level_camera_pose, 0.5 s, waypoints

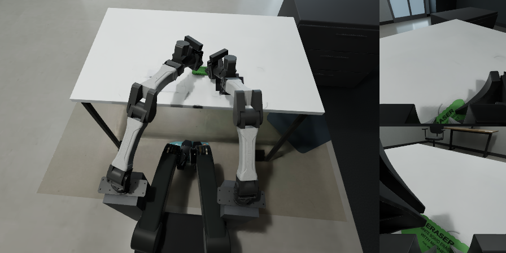R 117 828 833, -53 28 80, 83 -3 56, 20. L 70 779 835, 65 33 69, 73 0 -69, 18. Camera 852, 2 87 50, 100 -2 0
R529707458447528580583497556020 L518695459565533569573500431018

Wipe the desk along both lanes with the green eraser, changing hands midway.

R529708456446534577582501557021 L517696459565533568572500431020
